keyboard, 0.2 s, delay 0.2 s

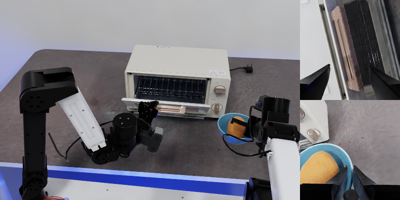R 316 604 679, 11 61 79, 93 23 -30, 9. L 11 595 761, 47 0 88, -22 97 11, 60. Camera 734, 0 59 81, 100 0 0

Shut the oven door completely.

R> x9 L> d4 f2 w11 k5 l1 z10
